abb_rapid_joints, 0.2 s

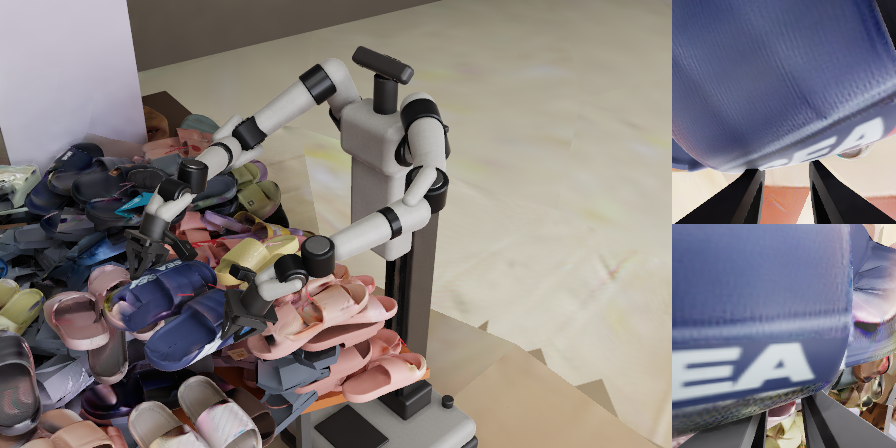R joints -60 7 -35 -69 -46 16 -70, 731 -9 384, 56 13 -82, 77 30 57, 20. L joints -69 44 -55 -64 -3 -15 -54, 668 231 345, 44 -32 -84, -81 26 -52, 28. Torso joints 689. Base. Camera 1250 1218 1382, -54 -62 -56, -75 66 0
T_ROB_R: MoveAbsJ [-60.5,7.4,-35.2,-69.4,-46.3,16.5,-69.6], vmax, fine, tool0;
T_ROB_R: g_MoveTo 20.5;
T_ROB_L: MoveAbsJ [-69.2,43.8,-55.4,-64.4,-3.4,-14.8,-53.7], vmax, fine, tool0;
T_ROB_L: g_MoveTo 27.9;
Set_torso [688.6];
Set_base [0.0,0.0,0.0];

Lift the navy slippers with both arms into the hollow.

T_ROB_R: MoveAbsJ [-59.8,4.4,-36.1,-66.6,-48.4,17.6,-67.6], vmax, fine, tool0;
T_ROB_R: g_MoveTo 20.8;
T_ROB_L: MoveAbsJ [-66.8,43.5,-53.6,-61.6,-5.6,-18.7,-51.8], vmax, fine, tool0;
T_ROB_L: g_MoveTo 29.8;
Set_base [0.0,0.0,0.1];
